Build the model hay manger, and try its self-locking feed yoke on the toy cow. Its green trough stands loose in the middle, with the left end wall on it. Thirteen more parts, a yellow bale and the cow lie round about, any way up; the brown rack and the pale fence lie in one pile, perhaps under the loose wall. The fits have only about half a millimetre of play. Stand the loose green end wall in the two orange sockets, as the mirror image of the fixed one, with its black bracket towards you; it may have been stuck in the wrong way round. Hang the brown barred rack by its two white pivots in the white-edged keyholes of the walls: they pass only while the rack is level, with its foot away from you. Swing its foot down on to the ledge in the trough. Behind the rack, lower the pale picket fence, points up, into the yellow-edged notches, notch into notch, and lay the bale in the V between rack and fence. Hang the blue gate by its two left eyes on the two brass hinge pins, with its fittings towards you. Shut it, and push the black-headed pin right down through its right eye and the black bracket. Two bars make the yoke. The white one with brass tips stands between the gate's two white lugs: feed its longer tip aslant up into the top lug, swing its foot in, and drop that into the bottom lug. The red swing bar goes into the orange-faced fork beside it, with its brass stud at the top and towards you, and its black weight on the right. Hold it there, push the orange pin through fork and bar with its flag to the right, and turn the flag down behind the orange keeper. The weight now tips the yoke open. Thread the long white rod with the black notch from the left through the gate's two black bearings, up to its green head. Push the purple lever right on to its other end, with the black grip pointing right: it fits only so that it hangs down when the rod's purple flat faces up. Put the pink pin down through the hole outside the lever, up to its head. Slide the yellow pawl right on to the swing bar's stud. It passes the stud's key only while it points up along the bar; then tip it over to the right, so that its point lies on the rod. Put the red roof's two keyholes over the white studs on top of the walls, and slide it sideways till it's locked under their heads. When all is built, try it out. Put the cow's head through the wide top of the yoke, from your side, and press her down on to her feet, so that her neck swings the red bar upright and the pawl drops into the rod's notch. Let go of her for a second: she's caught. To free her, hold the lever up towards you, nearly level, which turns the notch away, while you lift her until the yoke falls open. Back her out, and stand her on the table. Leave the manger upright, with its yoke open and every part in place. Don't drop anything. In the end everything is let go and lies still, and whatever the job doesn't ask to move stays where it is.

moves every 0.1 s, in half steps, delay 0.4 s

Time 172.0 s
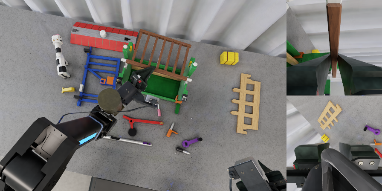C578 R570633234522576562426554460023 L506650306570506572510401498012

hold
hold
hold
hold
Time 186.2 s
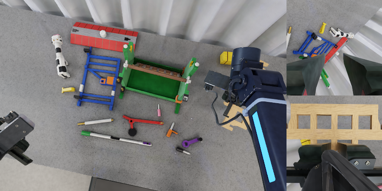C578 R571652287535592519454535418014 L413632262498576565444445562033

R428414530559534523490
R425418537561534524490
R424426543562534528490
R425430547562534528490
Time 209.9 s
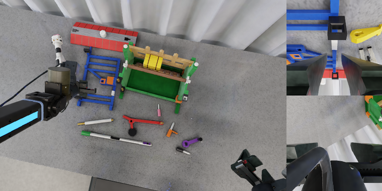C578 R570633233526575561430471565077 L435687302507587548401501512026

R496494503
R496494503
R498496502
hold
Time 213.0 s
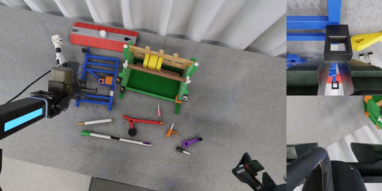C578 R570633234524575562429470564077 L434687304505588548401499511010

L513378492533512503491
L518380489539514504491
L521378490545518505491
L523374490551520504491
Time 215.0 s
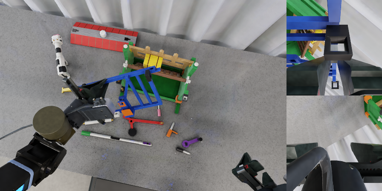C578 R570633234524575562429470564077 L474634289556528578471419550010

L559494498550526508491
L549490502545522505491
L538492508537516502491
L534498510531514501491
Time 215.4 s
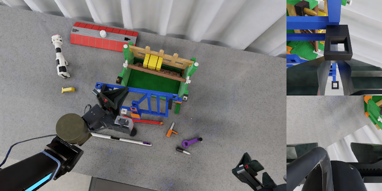C578 R570633234524575562429470564077 L489640285570516570495404527010

L525510514522510498491
L517520515514508498491
L508508509508504497491
L505492503506502497491
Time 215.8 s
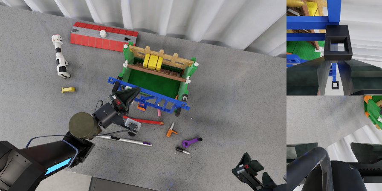C578 R570633234524575562429470564077 L496642287577505564501400506010

L506482499505502495491
L506484499505502495491
L506486499503502495491
L506486499
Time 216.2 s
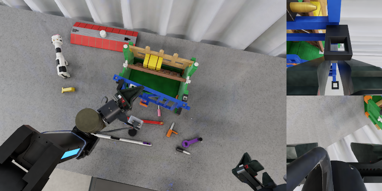C578 R570633234524575562429470564077 L497647289578503562502400502010

L504490497
L504492497
L502494500
L500496500
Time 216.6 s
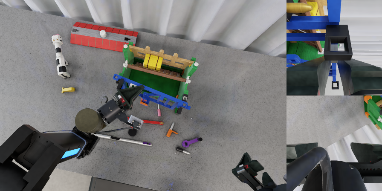C578 R570633234524575562429470564077 L497646289578501562501400501010

hold
hold
hold
hold
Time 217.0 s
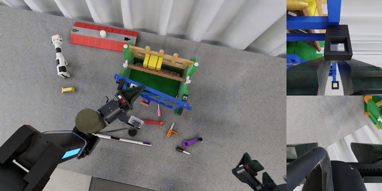C578 R570633234524575562429470564077 L498645288579500562500400501010

hold
L500506502
L500512502
L498518502
L498526500
L498524500
L500522500
L500522500
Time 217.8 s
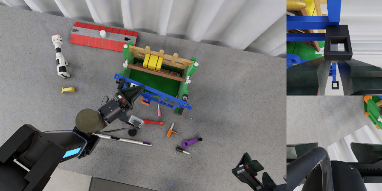C578 R570633234524574562429470564077 L498646289579500562500400500010

L500522500
L500522500
L500522500
L500518500
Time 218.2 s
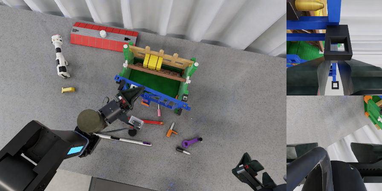C578 R570633234524574562429470564077 L498649289579500562500400500010

L500518500
L500522500500500502491
L500518500
L500510500
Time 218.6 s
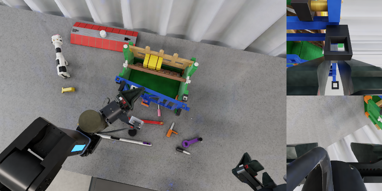C578 R570633234524574562429470564077 L498652289579499562499400500010

L500506500
L498506500
L498506500
L500506500
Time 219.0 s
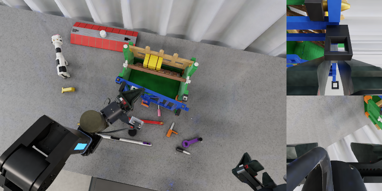C578 R570633234524574562429470564077 L498654289579500562500400500010

L500504500
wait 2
L501502506500492500491
L502500512500484498491
L502498512500486498491
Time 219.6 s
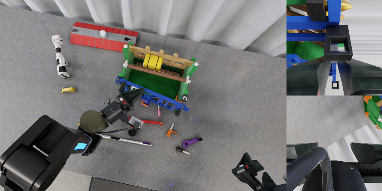C578 R570633234524574562429470564077 L498654289579500561500400500010

L502498512500484498491
L503498516500482498491
L502498512500484500491
L499500506500492500491
hold
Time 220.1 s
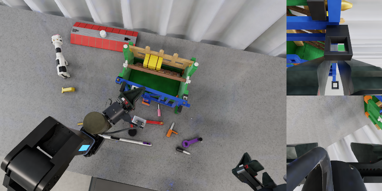C578 R570633234524574562429470564077 L498655290574499567500400499010

hold
hold
L500498502500500500525
L498498502500500500525
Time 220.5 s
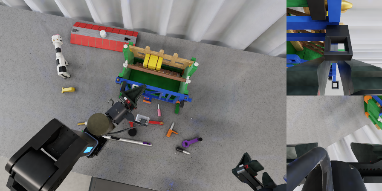C578 R570633234524574562429470564077 L499655292570499572500400499010

L500500500498500500519
L500506498
L500508498
L500508498
L500504498
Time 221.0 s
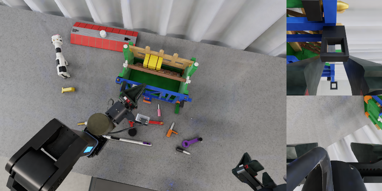C578 R570633234524574562429470564077 L499653292569498572499400498033

hold
hold
hold
R487518504489486494460 L500500478494500503500
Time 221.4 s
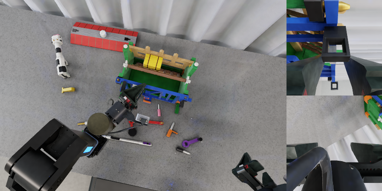C578 R570633234524574562429470564077 L499654292569500572500400499033

R475536510478470488460 L500502453491500508500
R464556512464452482467 L497494446491500508500
R457566511459444474486 L488488451495500505500
R450572506459436472495 L469472475490494502500
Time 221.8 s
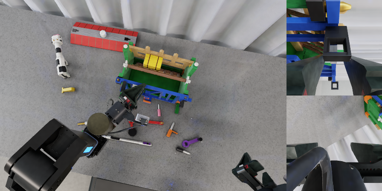C578 R569634234523575562427471562064 L498655291569501572501400501033

R452572502459432472500 L458458491486488500500
R454570502459430474500 L436446507475478498500
R454566502459428474500 L419450514464470500500
R451566500460426476500 L404458506459466499500
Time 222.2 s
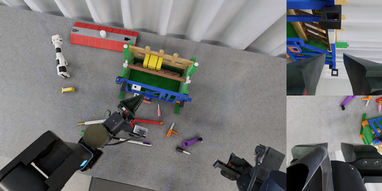C578 R560645237514586549407494536030 L496652281569509572505400507033

R451566500460426478500 L395472493455466499500
R453568498460426478500 L389488482455464499500
R453568498460424480500 L389494478457464497500
R453570496459424483500 L386504475459462497500
